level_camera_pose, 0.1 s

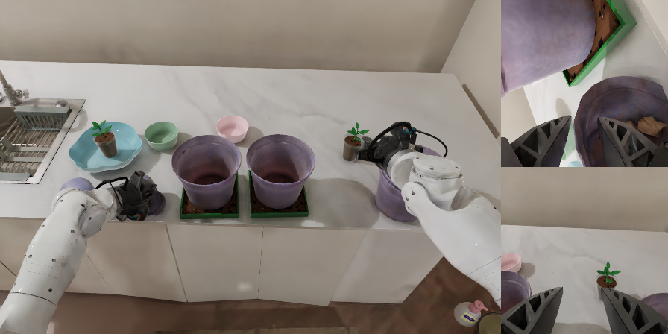R 306 576 621, -9 38 92, 100 1 10, 34. L -270 782 616, 37 60 71, -43 79 -44, 24. Camera 877, 1 74 67, 100 -2 0
R576644405491538592600501510034 L432695404537560571457579456024

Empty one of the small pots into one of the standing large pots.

R578643404491538592600501510035 L432695404537560571457579456020
